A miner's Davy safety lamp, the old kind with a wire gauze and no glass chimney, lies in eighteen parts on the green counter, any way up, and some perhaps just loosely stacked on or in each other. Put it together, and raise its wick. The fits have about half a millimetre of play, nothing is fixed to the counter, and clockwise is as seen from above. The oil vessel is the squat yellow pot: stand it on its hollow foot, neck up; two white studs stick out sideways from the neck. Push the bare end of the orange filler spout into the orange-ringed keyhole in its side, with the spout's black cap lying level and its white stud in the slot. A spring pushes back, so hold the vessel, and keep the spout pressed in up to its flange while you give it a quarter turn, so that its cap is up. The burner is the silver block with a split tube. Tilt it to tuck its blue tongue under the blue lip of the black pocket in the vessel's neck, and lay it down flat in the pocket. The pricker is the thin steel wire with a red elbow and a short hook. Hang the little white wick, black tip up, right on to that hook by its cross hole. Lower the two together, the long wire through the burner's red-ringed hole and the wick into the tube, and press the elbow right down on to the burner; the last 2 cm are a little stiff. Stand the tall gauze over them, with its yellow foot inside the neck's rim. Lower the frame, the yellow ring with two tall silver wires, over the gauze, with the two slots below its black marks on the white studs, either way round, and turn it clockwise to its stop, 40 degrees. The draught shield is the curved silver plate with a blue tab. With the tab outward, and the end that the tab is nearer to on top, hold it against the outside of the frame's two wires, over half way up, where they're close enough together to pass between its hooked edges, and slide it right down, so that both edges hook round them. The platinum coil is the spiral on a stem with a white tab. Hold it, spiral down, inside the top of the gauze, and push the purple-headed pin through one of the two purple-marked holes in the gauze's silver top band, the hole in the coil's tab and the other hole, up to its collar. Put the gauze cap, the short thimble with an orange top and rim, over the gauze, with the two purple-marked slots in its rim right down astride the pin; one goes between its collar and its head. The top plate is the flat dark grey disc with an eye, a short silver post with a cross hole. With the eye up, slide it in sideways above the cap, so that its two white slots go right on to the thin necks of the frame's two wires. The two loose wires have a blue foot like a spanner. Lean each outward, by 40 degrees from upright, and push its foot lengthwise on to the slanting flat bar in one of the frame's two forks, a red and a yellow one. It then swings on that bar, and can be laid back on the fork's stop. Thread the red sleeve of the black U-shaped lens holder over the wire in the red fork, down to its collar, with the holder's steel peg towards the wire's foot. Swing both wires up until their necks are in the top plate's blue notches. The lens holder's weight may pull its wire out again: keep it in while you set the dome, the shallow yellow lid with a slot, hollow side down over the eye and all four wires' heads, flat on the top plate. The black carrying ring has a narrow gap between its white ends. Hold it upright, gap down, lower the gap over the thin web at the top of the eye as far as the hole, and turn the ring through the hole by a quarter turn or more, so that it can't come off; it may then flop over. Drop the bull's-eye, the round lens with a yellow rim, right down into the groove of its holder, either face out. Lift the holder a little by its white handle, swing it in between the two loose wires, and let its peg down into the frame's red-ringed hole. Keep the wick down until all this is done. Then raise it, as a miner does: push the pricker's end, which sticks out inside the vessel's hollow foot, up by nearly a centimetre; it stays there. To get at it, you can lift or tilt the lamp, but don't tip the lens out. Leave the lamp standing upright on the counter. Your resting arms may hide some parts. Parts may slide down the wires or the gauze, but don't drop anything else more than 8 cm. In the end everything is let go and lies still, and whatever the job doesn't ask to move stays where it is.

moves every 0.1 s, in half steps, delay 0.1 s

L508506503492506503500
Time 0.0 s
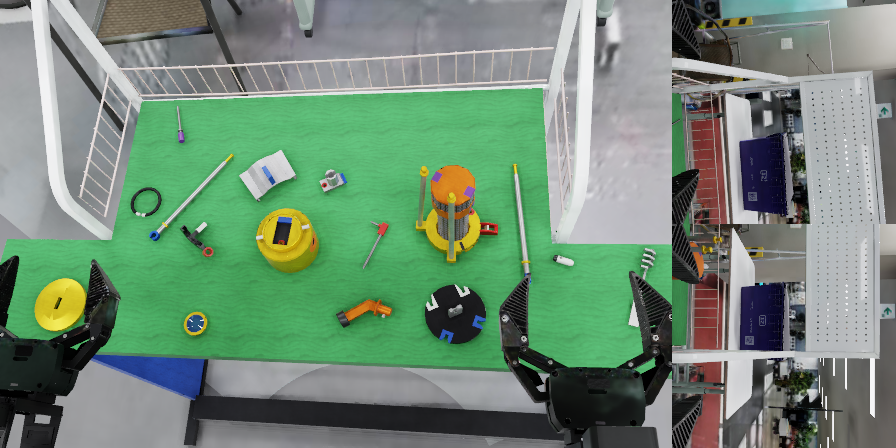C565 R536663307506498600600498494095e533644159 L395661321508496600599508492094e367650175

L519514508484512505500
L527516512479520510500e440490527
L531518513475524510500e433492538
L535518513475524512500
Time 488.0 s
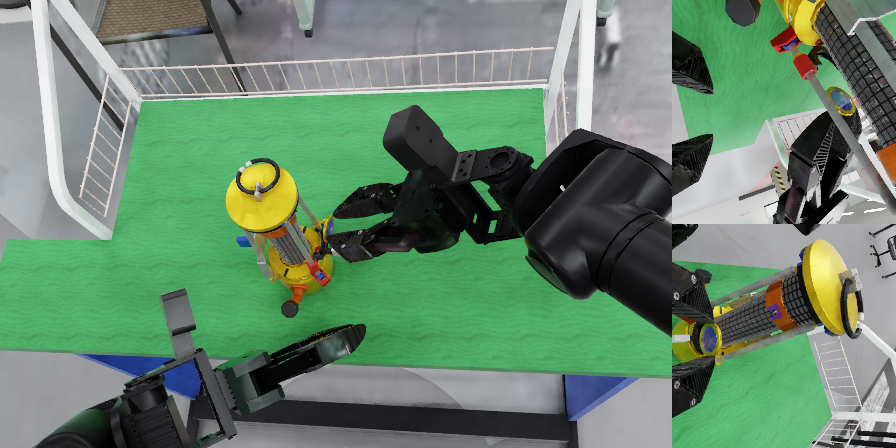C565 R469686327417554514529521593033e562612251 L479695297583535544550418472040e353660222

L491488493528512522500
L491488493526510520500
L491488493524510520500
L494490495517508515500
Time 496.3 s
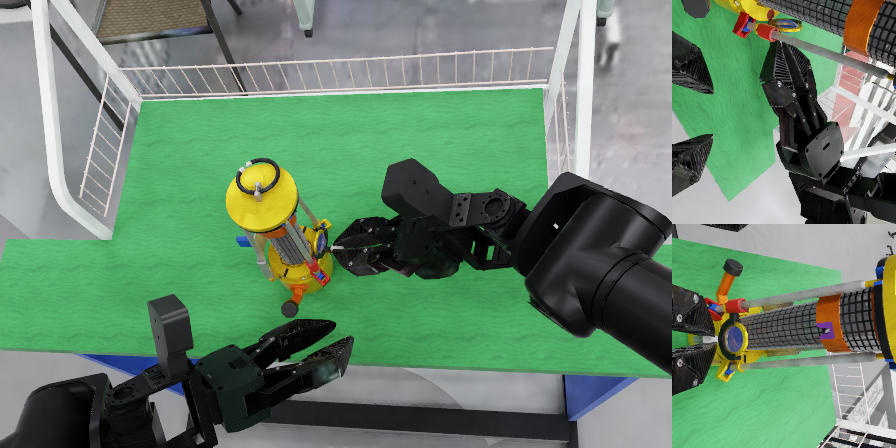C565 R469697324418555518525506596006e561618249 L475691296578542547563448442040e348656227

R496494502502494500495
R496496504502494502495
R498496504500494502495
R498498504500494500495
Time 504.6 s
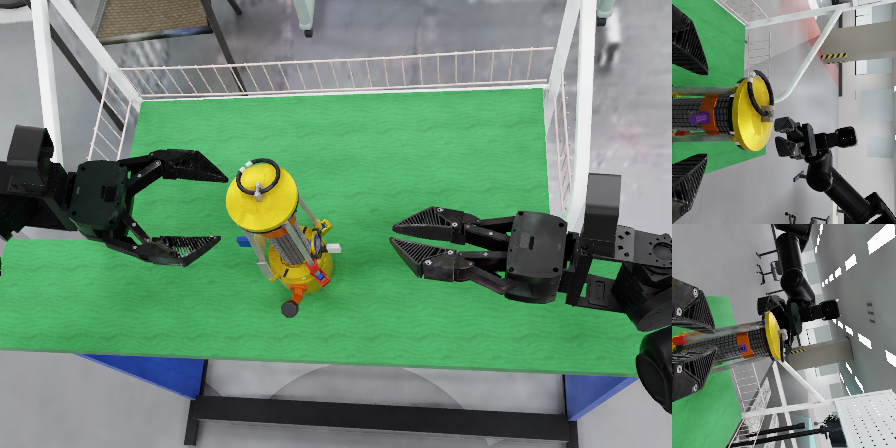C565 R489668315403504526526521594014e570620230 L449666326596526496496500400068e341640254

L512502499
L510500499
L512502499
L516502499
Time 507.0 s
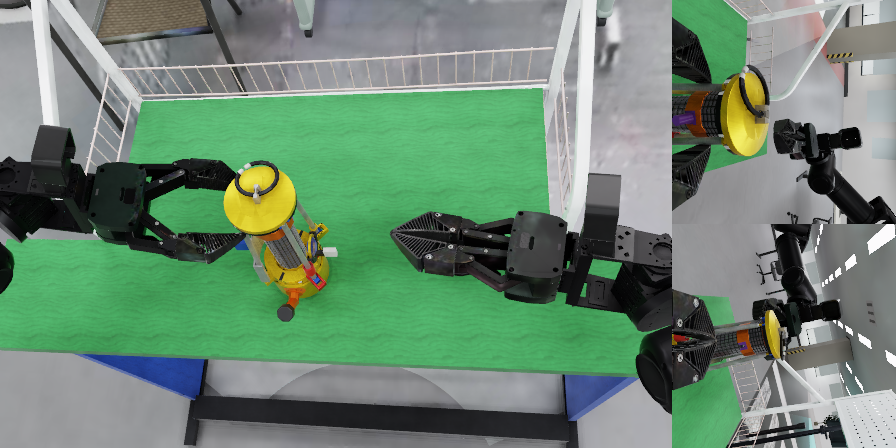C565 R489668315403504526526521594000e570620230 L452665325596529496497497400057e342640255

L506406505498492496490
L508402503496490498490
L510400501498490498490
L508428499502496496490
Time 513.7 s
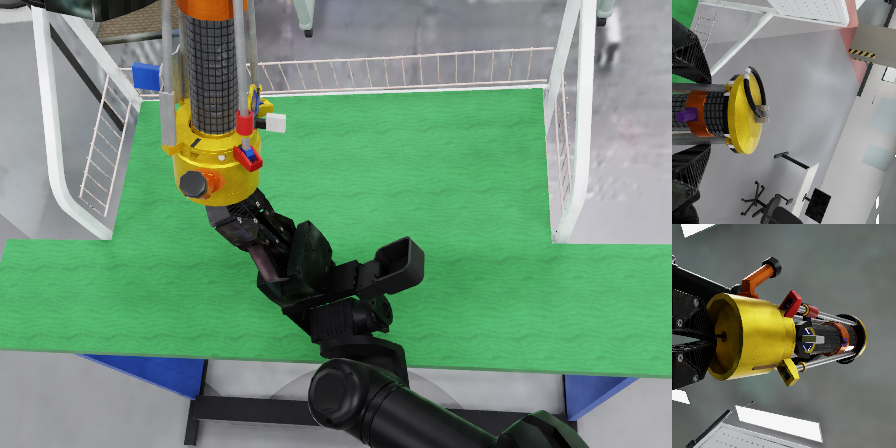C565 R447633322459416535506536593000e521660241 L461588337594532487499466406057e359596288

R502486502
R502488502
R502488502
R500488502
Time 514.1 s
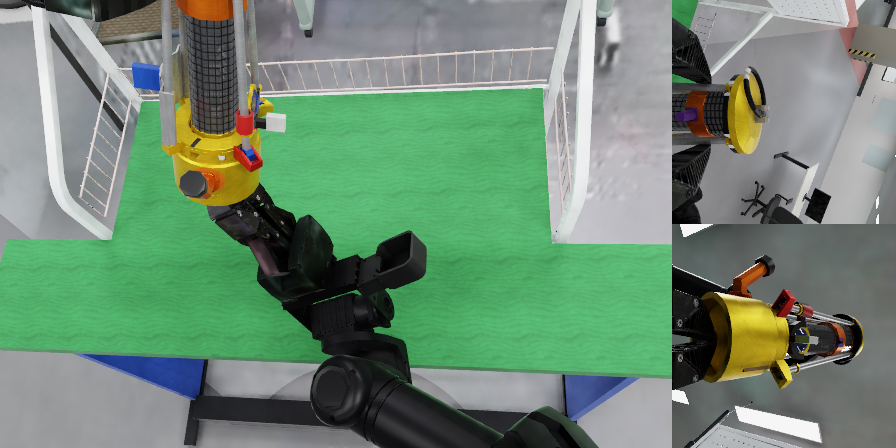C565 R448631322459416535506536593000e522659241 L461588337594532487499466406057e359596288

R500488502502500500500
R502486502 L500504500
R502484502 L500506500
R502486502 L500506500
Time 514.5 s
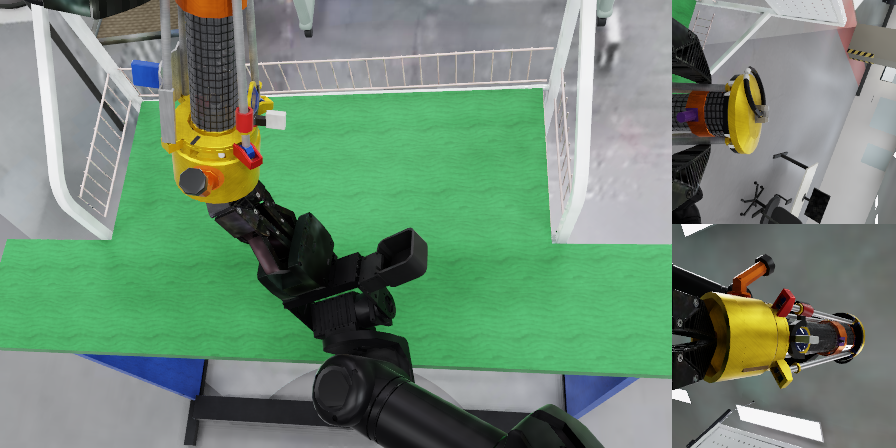C565 R448631323458416536507536593000e523659241 L461587337594532487499466406057e359596288

R502486500 L500506500
R502486500 L500506500
R502486500 L500506500
R502488500 L500506500
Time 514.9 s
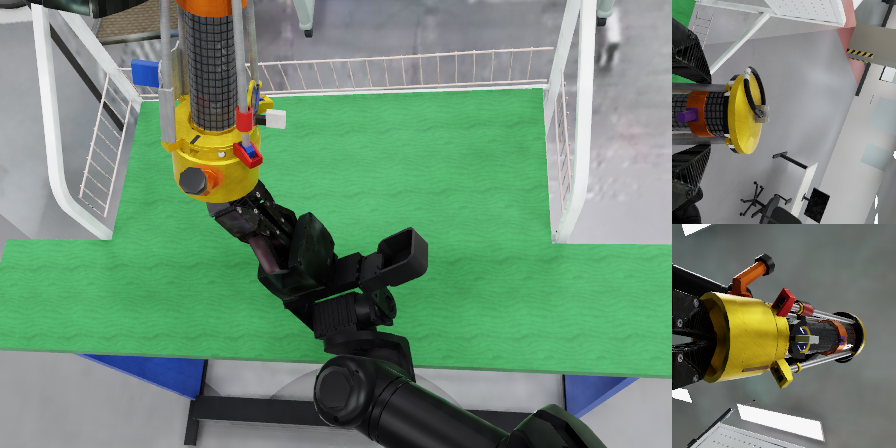C565 R448631322458416535506536593000e522659241 L461587337594532487499466406057e359596288

R502486502 L500504500
R502488502
R502488500
R502488500 L500504500
R502488500 L500504500
R498506496 L500504500
R493524491 L500504500
R496520494
R498526494 L500494502
R499532492 L500488500
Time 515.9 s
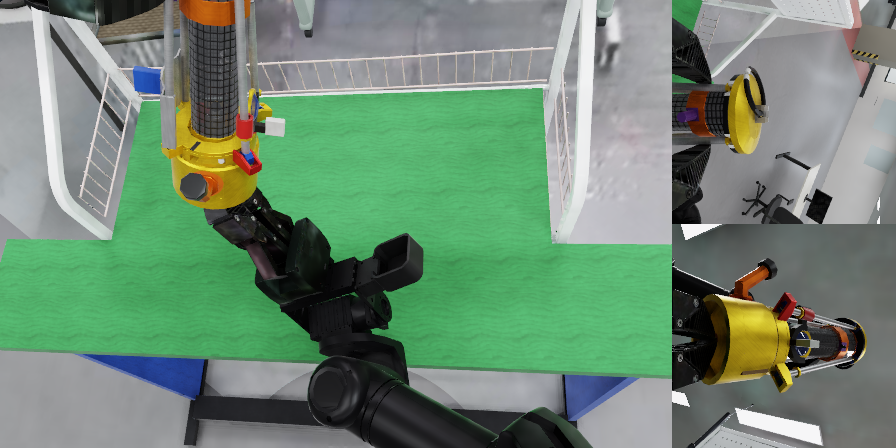C565 R447633321459415533506534594000e520660241 L461589337593533487499465406057e359596288

R495538492 L500490500
R498528496 L502490500
R500524496 L500490500
R501526494 L500492498
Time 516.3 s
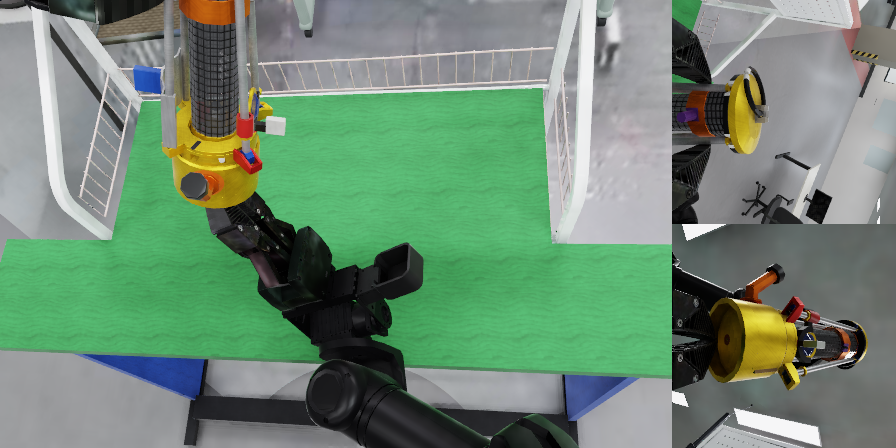C565 R447636320459415533507534594000e518661240 L461589337593533487499465406057e359596288

R501528494 L500492498
R501526494 L500492500
R501524494 L500492500
R500526494 L502492498
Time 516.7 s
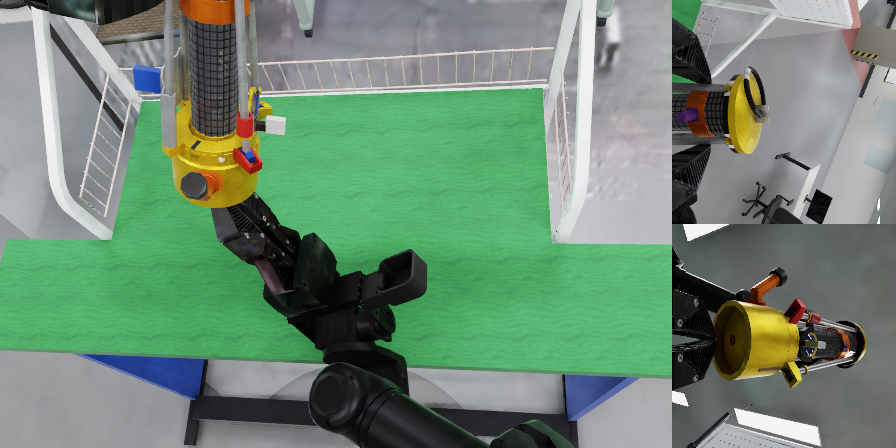C565 R448640319459415534507534594000e518662239 L461589337594533487499465406057e359596288

R500520496 L500492500
R498514498 L500492500
R498512498 L500492498
R498512498 L500492498
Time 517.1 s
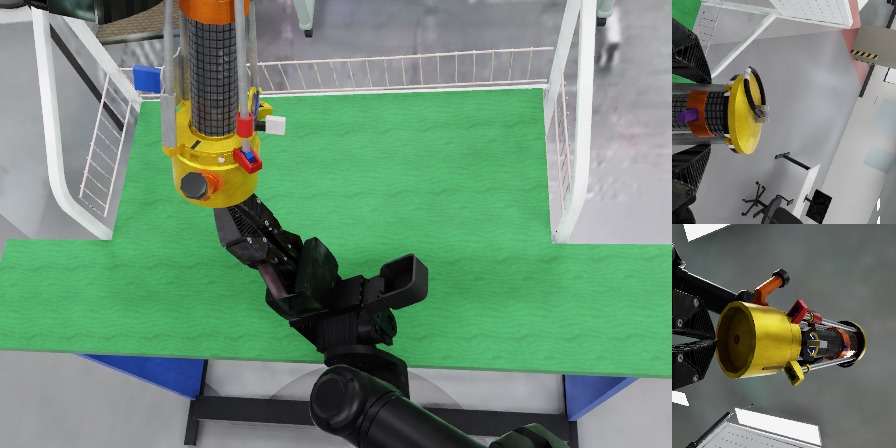C565 R448640319459415534507534594000e517662238 L461589338594533487500465406057e359596288

R498512498 L502492498
R498512498 L502492500
R498512498 L500492498
R500508498 L500492498
R500504498 L500492498
L502492498
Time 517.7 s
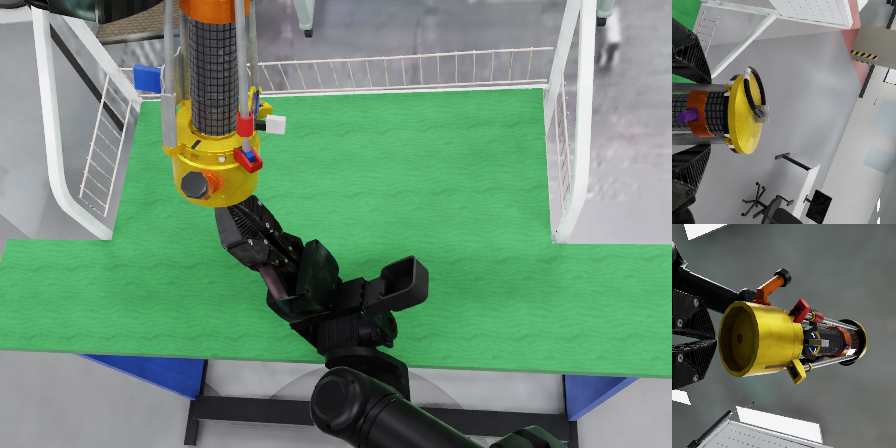C565 R448642318459415534506535593003e519662237 L461589337594533487499465406057e358596288

L502492498
R528510498498500500540 L490492499
R558518495498500500540 L480492500
R548516498500500498540 L482494501
R546512496500500500535 L488494501
R560514495500500500523 L486494499
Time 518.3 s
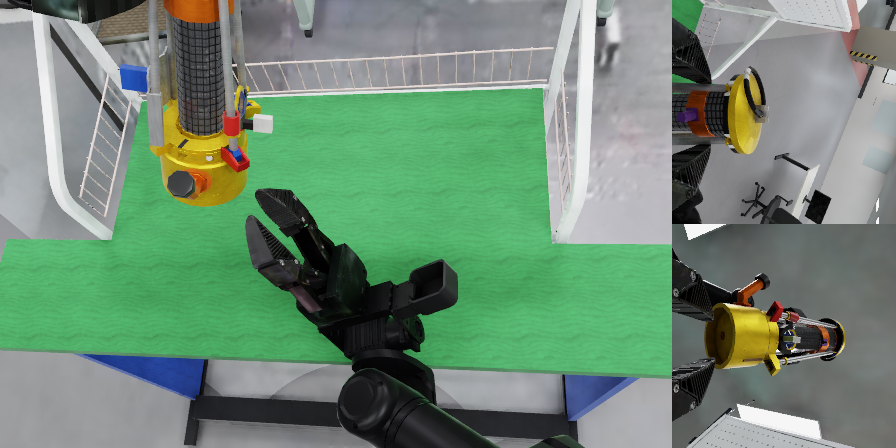C565 R459645317459416535506535593050e525661235 L457589338594533487499465406057e356596287

R570520496500502500514 L482494501
R564518495499500492506 L482500501
R558520493497498484500 L484504497504500498490
R544518494496500474500 L490534495506500496490
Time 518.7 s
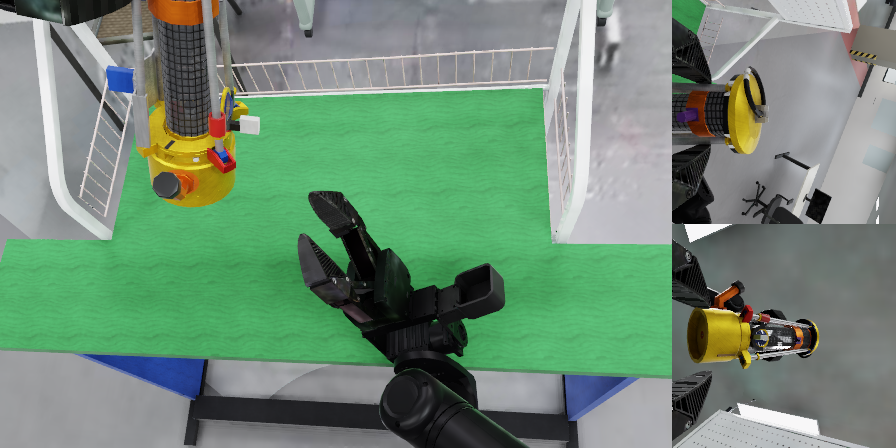C565 R471649317454418535508536593060e533659232 L454590338594533488499466406057e354598285

R519512492495498468500 L497558490507500493490
R509508493498498476500e543480484 L501550488504500496490
R512504495500498480500e535482485 L501546486506502496490
R514508495496498478500 L503548486509502491490
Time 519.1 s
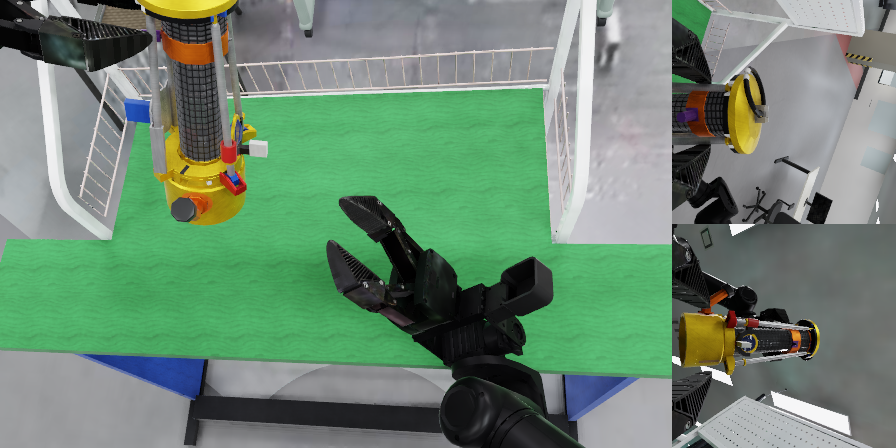C565 R474651315438431536514536592060e546652229 L454602336595529490498471404057e348608280

R520510496496500474500 L499568486507500493490
R513508493498498474500 L499568484509500491490
R511508493498498474500 L499564484511500491490
R514508495498498474500 L500566482509498491490
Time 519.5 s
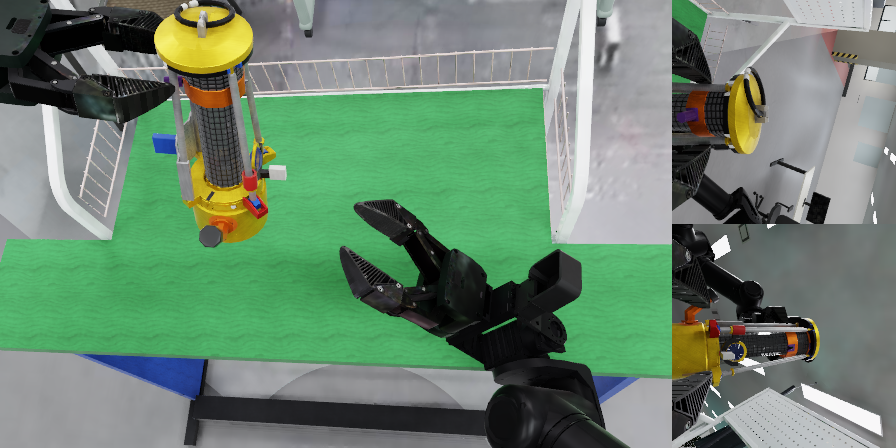C565 R478653314427443538520534592060e554646227 L453616334596526492498477403057e343616274

R513510493498498474500 L500564482509500491490
R516510495498498474500 L500564480511500491490
R516510495498498474500 L499564482511500489490
R508504497499498486500 L501536486505502494490e498532476
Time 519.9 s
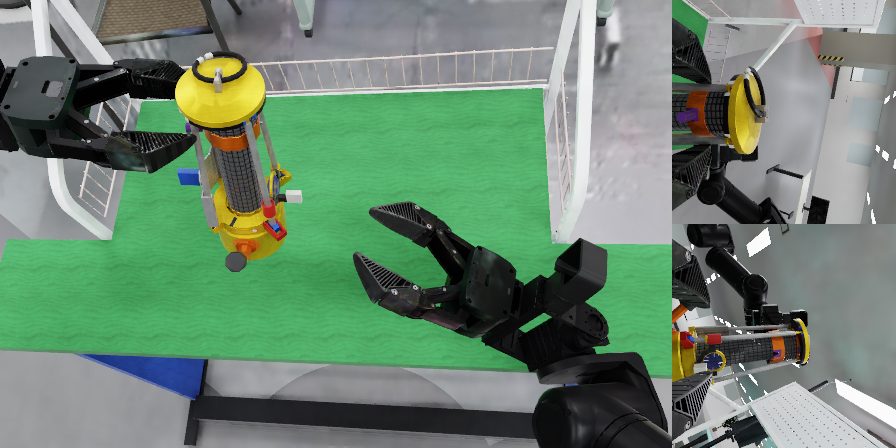C565 R481656313417459537525532591060e561638225 L452630331598521495498485401057e340625266

R508504495499498486500 L503536486505502494490e502534478
R509510493498498478500 L503542486513500487490
R520510496498500474500 L500566482511500487490
R510504497499500486500 L501540488505500494490
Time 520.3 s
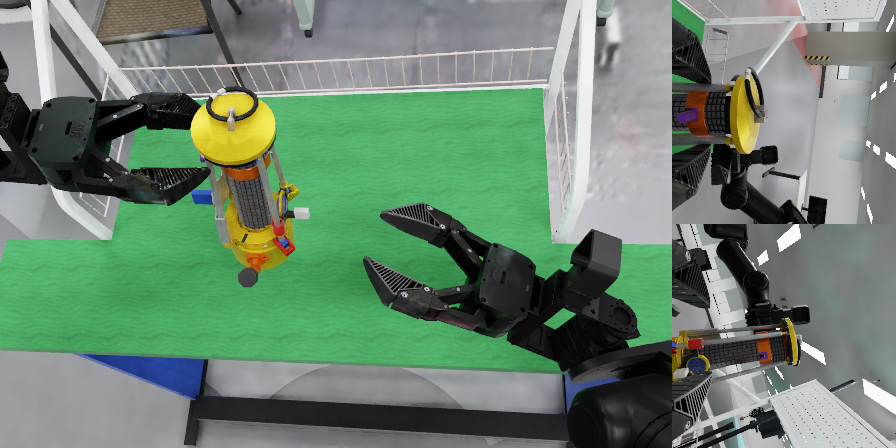C565 R483658312412471537529529591060e566631224 L452641328599516495497491400057e340632261

R509506493499498482500 L503536492507500491490
R515514491498498470500 L505544490515502487490
R520508498500500476500 L503548488509500491490
R516510495498498474500 L503536492503500494490
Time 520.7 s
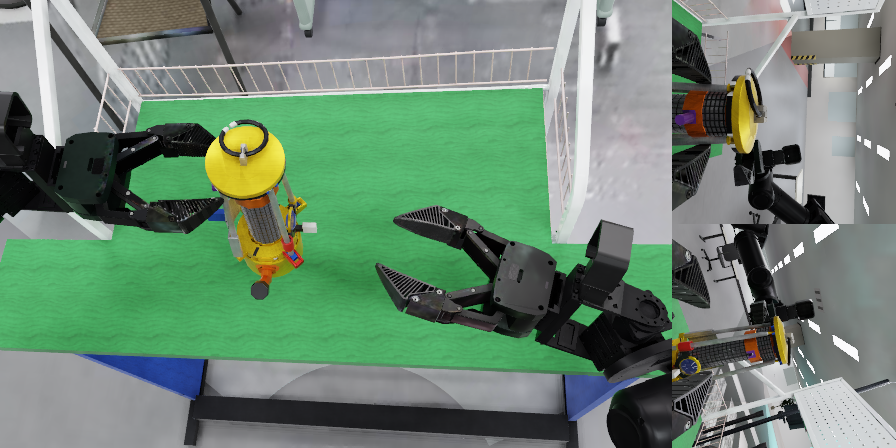C565 R487659311408486537533525591060e571623221 L452652326599512496496497400057e341638257

R519518490497498466500 L504526498505500494490
R530514494499500462500 L504536498
R523514490497498462500 L504536498
R525512492497498462500 L504532500
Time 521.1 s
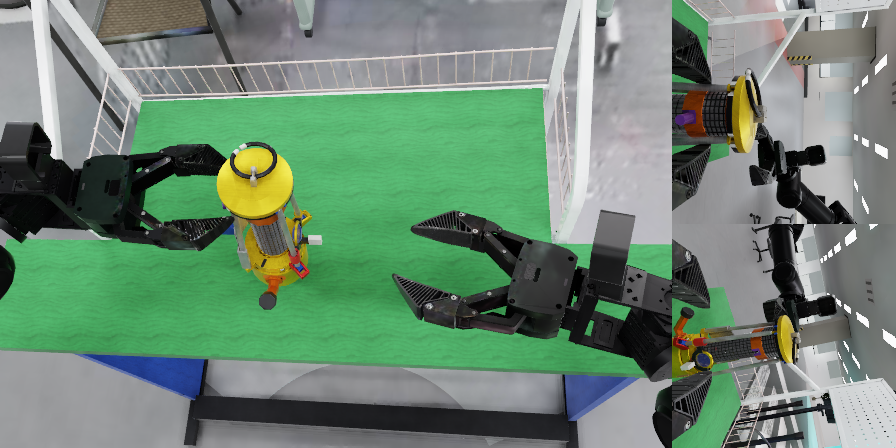C565 R492665308408516535538518591060e575612217 L452660326599510496496500400057e343642255

R525512492499498462500 L504532500
R525516490499498462500 L504516498
R527516490499498462500 L504498500
R529514490497496464500 L504488500
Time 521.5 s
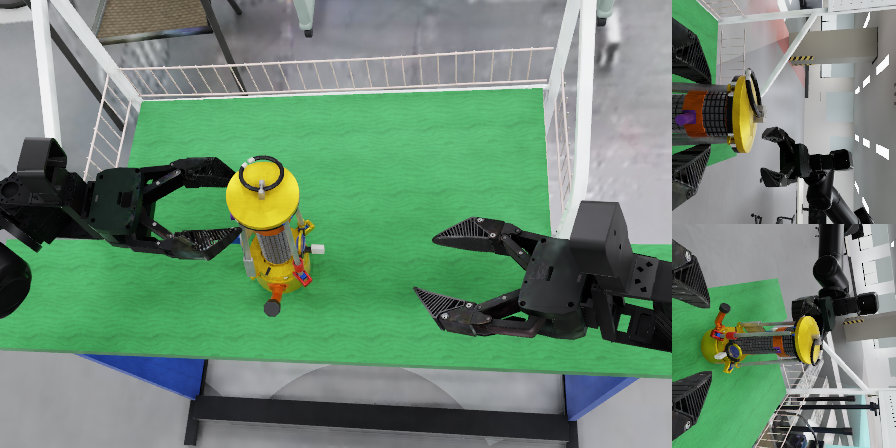C565 R498670306415542533540509591060e577603212 L452665326599510496496499400057e345644254

R527510492498498470500 L504488500
R520506496500498478500 L504488500
R516508495500498482500 L504488500
R516506495501498486500 L504488500
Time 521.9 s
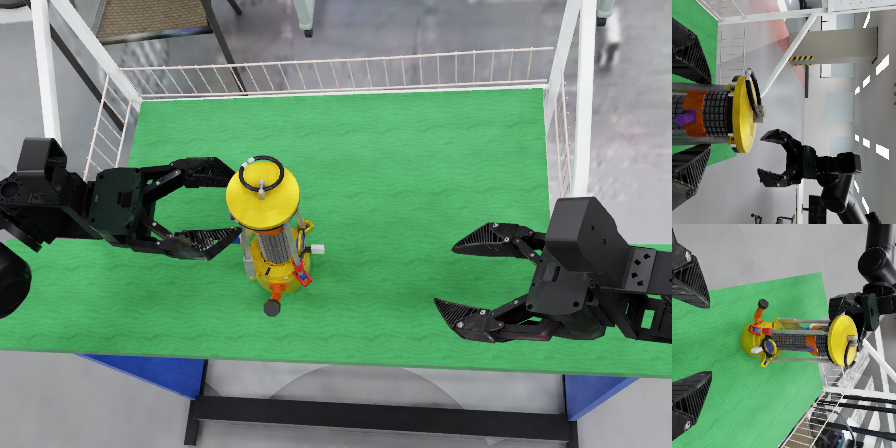C565 R502673304422554531539504592060e578599210 L452664326599510496496499400057e345644254

R516504497499500488500 L504490500
R514504497499500488500 L504494500
R512502497501498488500 L502496502
R512504499501500490500
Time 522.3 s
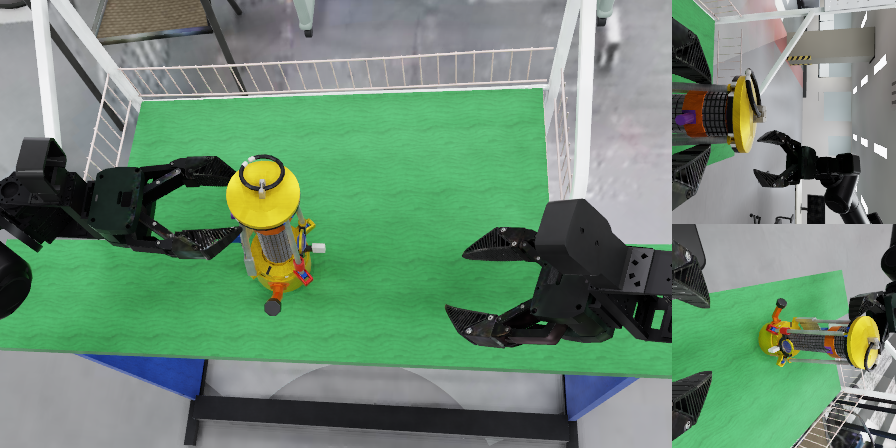C565 R505674303427561530539502592060e578597209 L452664326600509496496500400057e345644254

R510502499499500492500
R506500500
hold
hold
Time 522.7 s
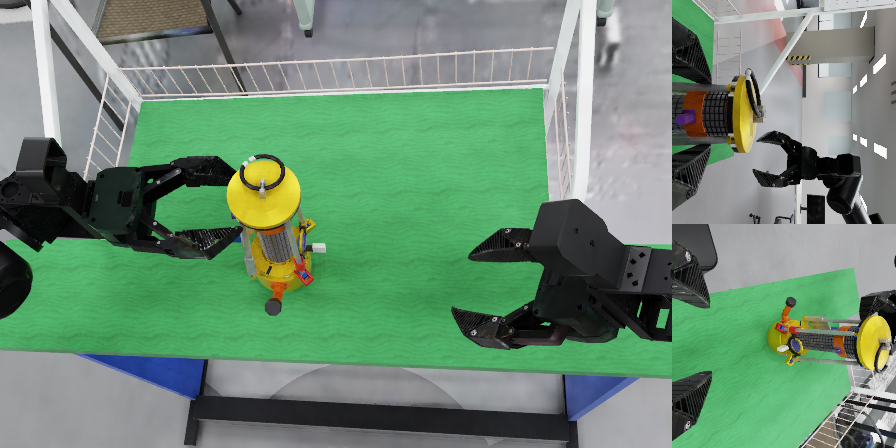C565 R506675302429564529539501592060e578597209 L452663326600509496496500400057e345644255

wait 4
L500504500
L500510500
L496512498
L490514497
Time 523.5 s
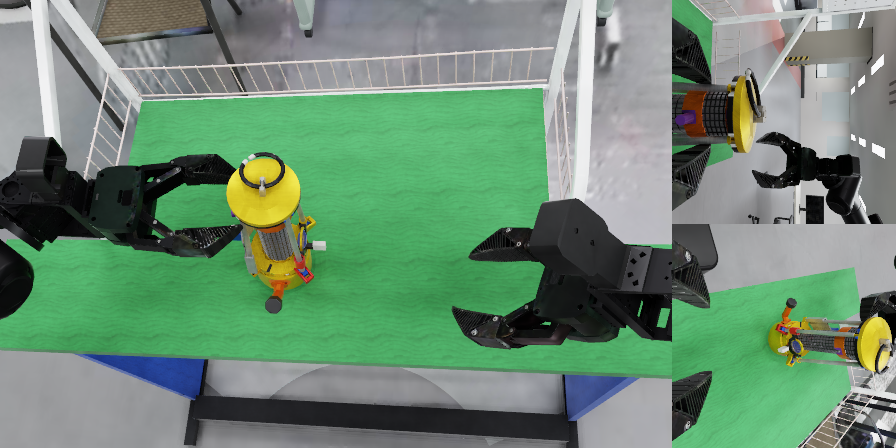C565 R506674303429564530539501592060e578597209 L452664327600508496496500400057e345644255

L486514497
L484512499
L486508501
L486510499
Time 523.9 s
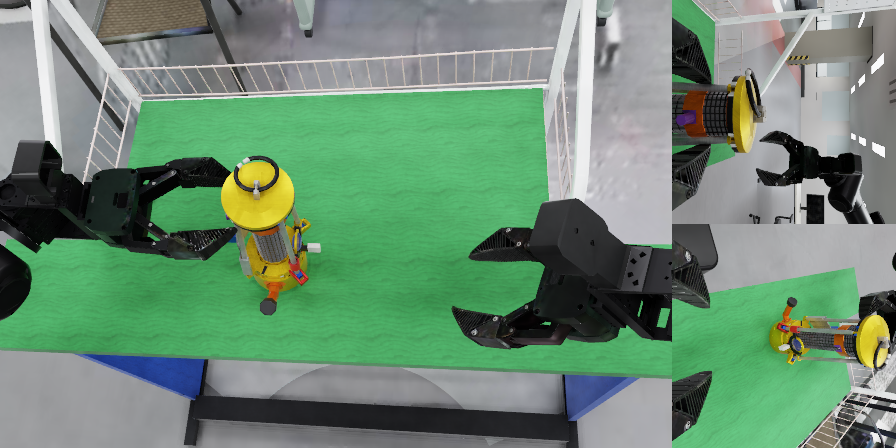C565 R506674303429564530539501592060e578597209 L450665326600508496496500400057e345644254

L484510499
L486512499
L486512499
L484514499
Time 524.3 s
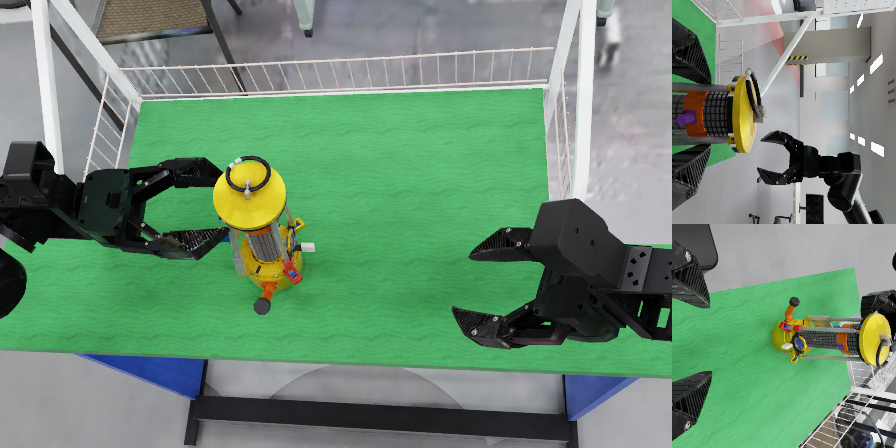C565 R506674303429564530539501592060e578597209 L448665327600508496496501400057e344644254

L484514499
L488516499
L490518499
L492518499
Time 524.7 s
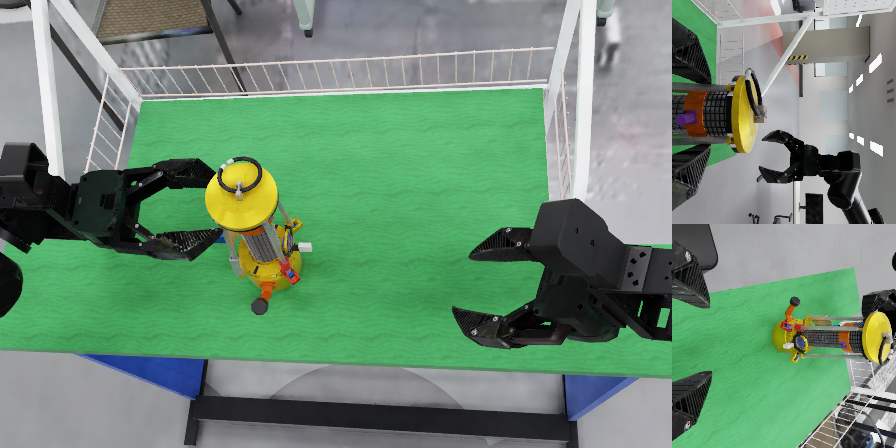C565 R506674303429564530539501592060e578597209 L446665327600507496495501400057e344643253

L496516498
L496516498
L496516498
L498516498
L498516498
L498516498
L498516498
L498516498
L498514498
L498512498
L498512498
L498512498
L498512498
L498512498
L498512498
L498512498
L494510499
L488510499
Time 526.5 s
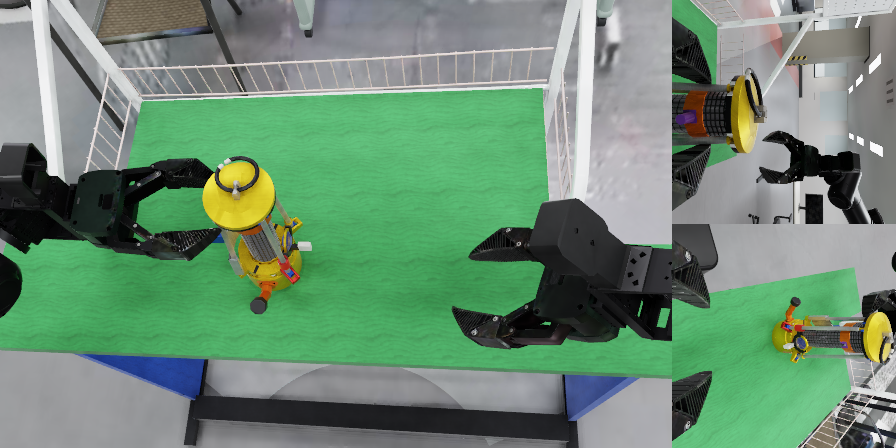C565 R506674303429564530539501592060e578597209 L445665327600507496496501400057e344643253

L484510499
L484508501
L486508501
L486506501
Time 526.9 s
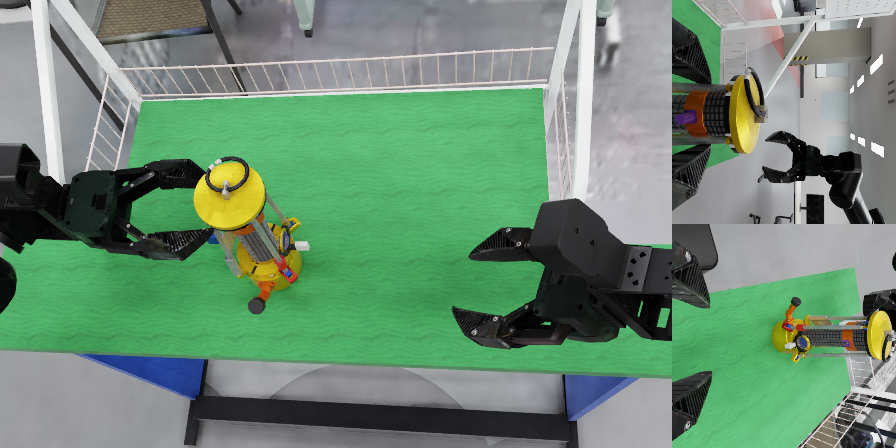C565 R506674303429564530539501592060e578597209 L442666327600508496496501400057e343643253

L492504501
L496504498
hold
hold
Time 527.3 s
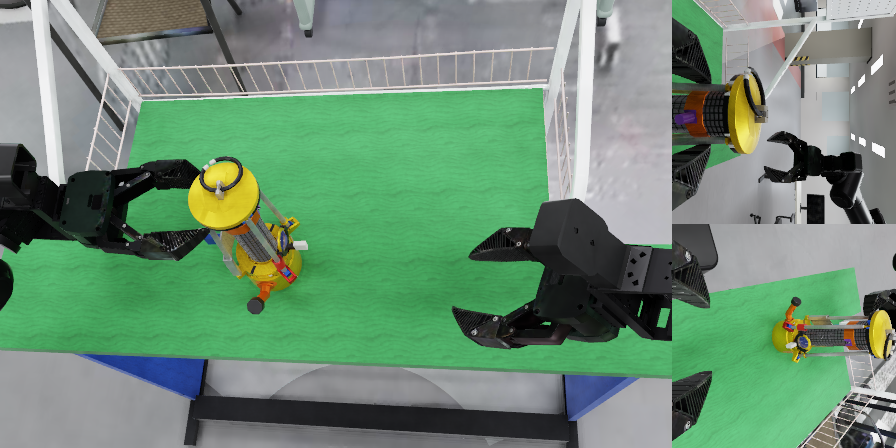C565 R506674303429564530539501592060e578597209 L441667328600508496496500400057e343643253

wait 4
L500500500498504500490
L500498500498506500490
L502498500500508500490
L502496500500508500490
L502496500500508500490
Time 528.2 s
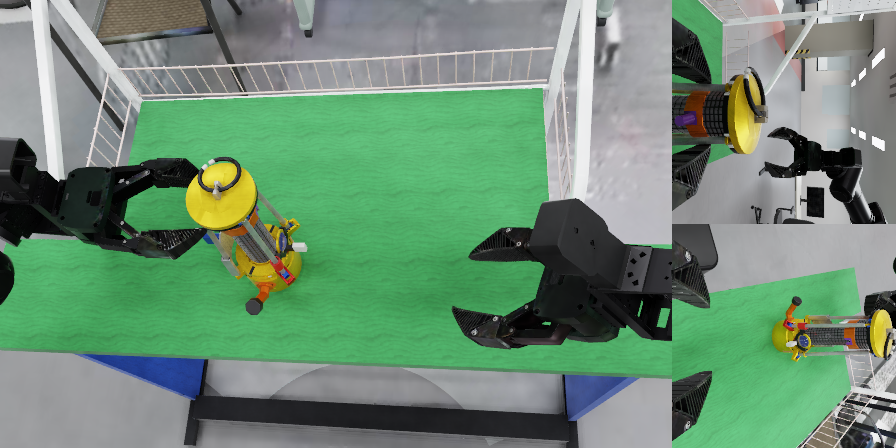C565 R506674303429564530539501592060e578597209 L441667328599508492492500400057e344643255

L502496500500508500490
L502498500
L502498502
L504496500
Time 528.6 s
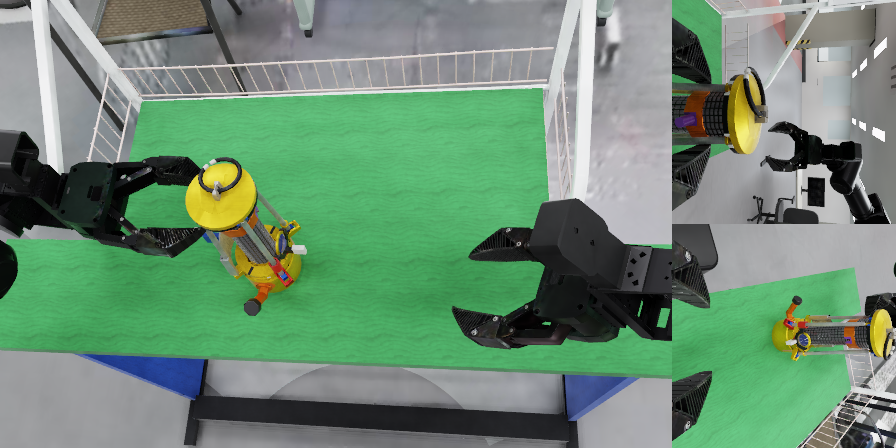C565 R506674303429564530539501592060e578597209 L441667328599509488488499401057e346643256

L504496500
L502498500
hold
L502496500
L502496500
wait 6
L502498500500500500516
L502498500500500500516
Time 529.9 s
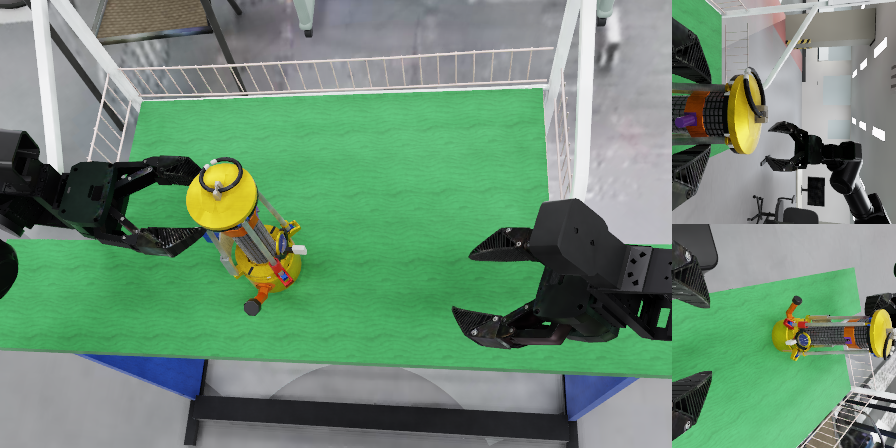C565 R506674303429564530539501592060e578597209 L441666327599509488488499401061e346643257

L500498500500500500514
L498502502500500500507
hold
hold
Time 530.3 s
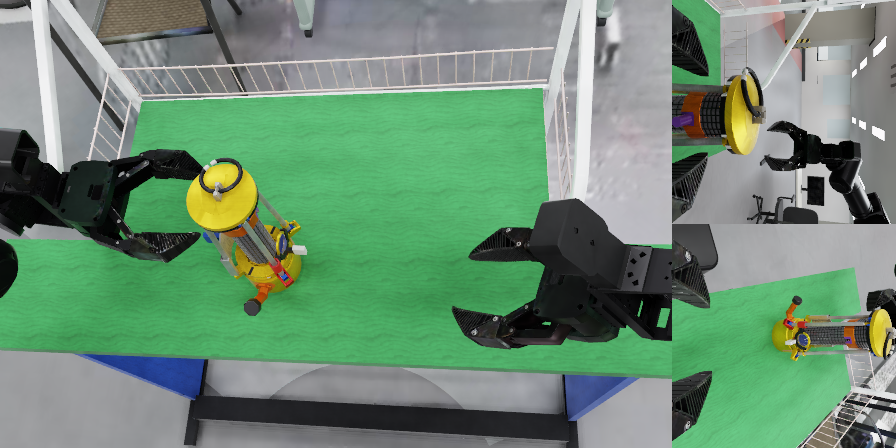C565 R506674303429564530539501592060e578597209 L441666328599509488488499401072e346643257

hold
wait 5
L480498502
L460496503
L447496508
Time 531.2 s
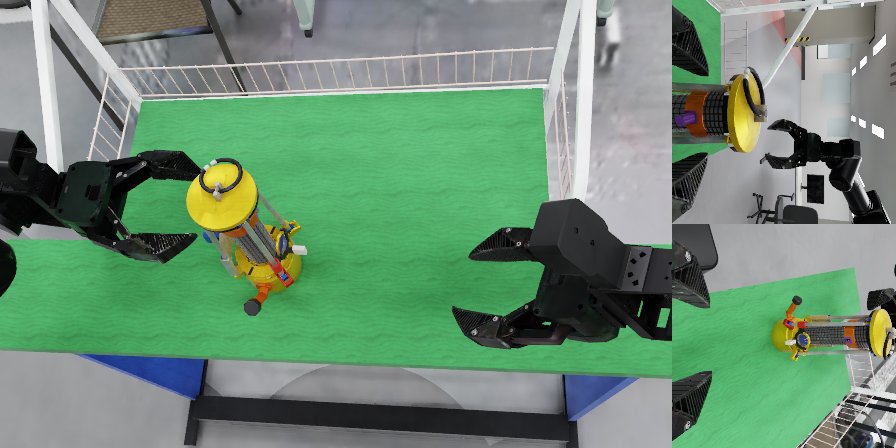C565 R506674303429564530539501592060e578597209 L437666328599509487487500401072e344642256

L446498506
L439504495501490512500
L433508486502484520500
L456504484501492514500
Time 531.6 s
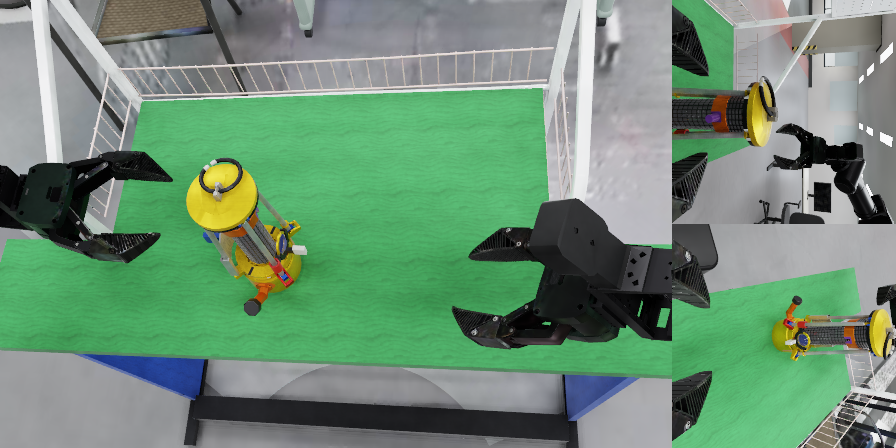C565 R506674303429564530539501592060e578597209 L424666327598517494494500400072e336635251

L466504479499492514500
L458506477500488520500
L458504479500490520500
L472502482497492516500
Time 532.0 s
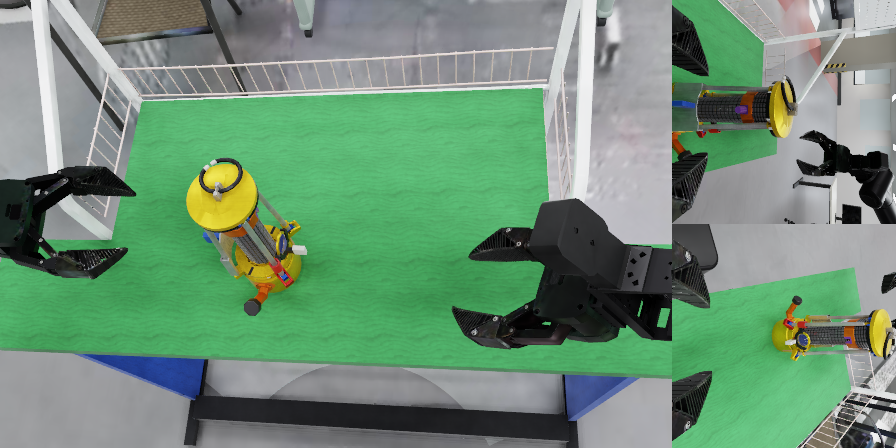C565 R506674303429564530539501592060e578597209 L416667324595530502502500400072e327625244

L475504484497492516500
L477502488499492516500
L483502489499494512500
L491500493499498506500
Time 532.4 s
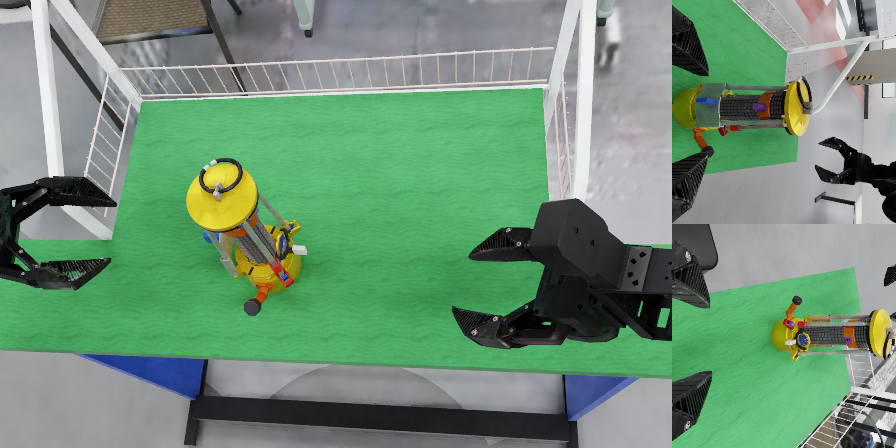C565 R506674303429564530539501592060e578597209 L411668322592539506507500400072e322617241

L492502495499498508500
L488502495499494512500
L486502495499494514500
L487502493499496512500
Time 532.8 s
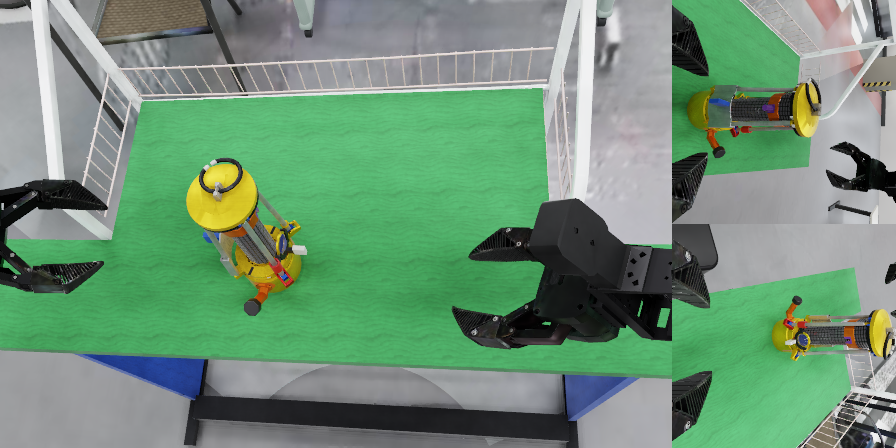C565 R506674303429564530539501592060e578597209 L409668322589546509510500401072e320612239

L490500495501496512500
L494500497500498506500
hold
hold
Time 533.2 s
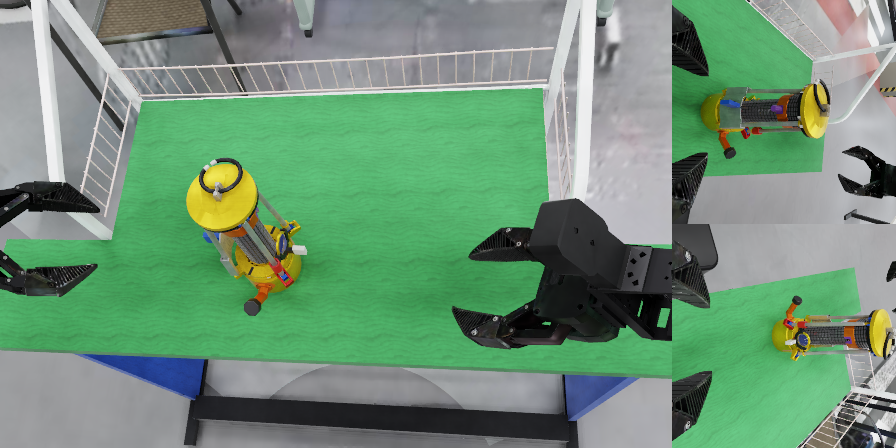C565 R506674303429564530539501592060e578597209 L407668321586550511512501401072e319608238

hold
hold
hold
hold
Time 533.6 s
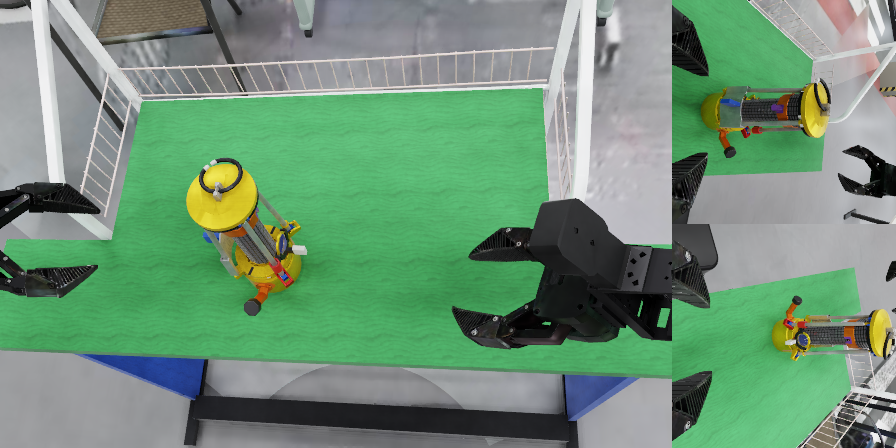C565 R506674303429564530539501592060e578597209 L407668321586550511512501401072e319608238

hold
hold
hold
hold
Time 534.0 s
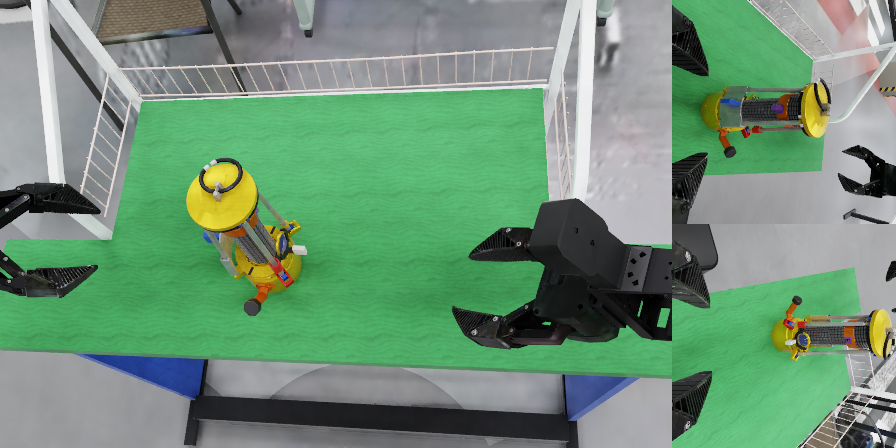C565 R506674303429564530539501592060e578597209 L407669321586550511512500401072e319608238

hold
hold
hold
hold
